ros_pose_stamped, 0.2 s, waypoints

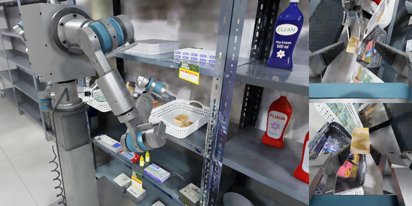R 405 -14 171, 49 79 -37, 46 13 88, 52. L 272 43 151, 87 -48 -6, -24 -31 -92, 84. Camera -352 -954 551, 65 67 -37, 72 -69 1
right_pose: {position: {x: 0.4053, y: -0.0136, z: 0.1707}, orientation: {x: 0.357, y: 0.748, z: 0.555, w: 0.065}}
right_gripper: {position: 0.0516}
left_pose: {position: {x: 0.2717, y: 0.0426, z: 0.1510}, orientation: {x: -0.489, y: 0.541, z: -0.646, w: 0.224}}
left_gripper: {position: 0.0840}

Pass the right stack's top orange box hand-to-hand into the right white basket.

right_pose: {position: {x: 0.4462, y: -0.0336, z: 0.1770}, orientation: {x: 0.467, y: 0.684, z: 0.559, w: 0.055}}
right_gripper: {position: 0.0451}
left_pose: {position: {x: 0.2717, y: 0.0425, z: 0.1511}, orientation: {x: -0.489, y: 0.541, z: -0.647, w: 0.224}}
left_gripper: {position: 0.0862}
